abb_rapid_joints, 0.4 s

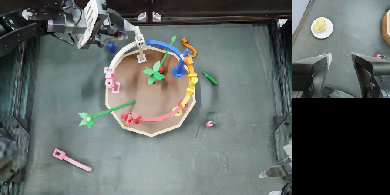R joints 14 -46 46 5 59 -8, -76 -244 217, -19 47 -86, 92 38 0, 34. L joints 48 3 26 -77 28 5, 286 58 200, 20 -84 -50, -11 49 -87, 30. Camera 2 5 718, 22 1 -98, -1 -100 -1
T_ROB_R: MoveAbsJ [14.5,-46.2,45.7,4.6,58.7,-8.2], vmax, fine, tool0;
T_ROB_R: g_MoveTo 33.7;
T_ROB_L: MoveAbsJ [47.7,2.8,25.6,-76.9,28.4,4.5], vmax, fine, tool0;
T_ROB_L: g_MoveTo 29.7;

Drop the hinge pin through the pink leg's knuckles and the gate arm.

T_ROB_R: g_MoveTo 34.8;
T_ROB_L: MoveAbsJ [49.1,1.6,26.7,-75.6,28.9,3.5], vmax, fine, tool0;
T_ROB_L: g_MoveTo 30.6;
